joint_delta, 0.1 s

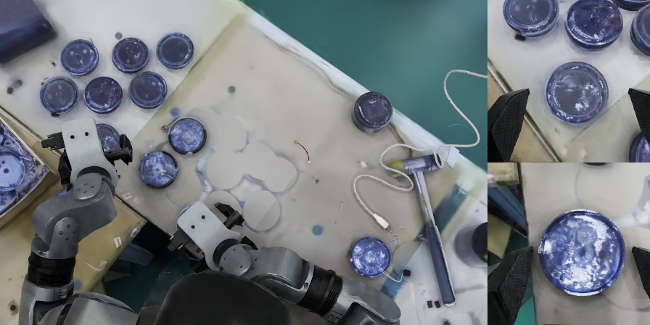R joints -40 -14 66 -18 63 55 -40, 165 101 11, 32 58 -75, 88 -47 1, 78. L joints 3 30 25 -32 -80 62 60, 240 292 53, 59 36 -72, 52 -86 -1, 77. Camera 91 1 973, 20 6 -98, 30 -95 0

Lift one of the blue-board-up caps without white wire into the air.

R499498504505491491511499 L495503511495483505514501
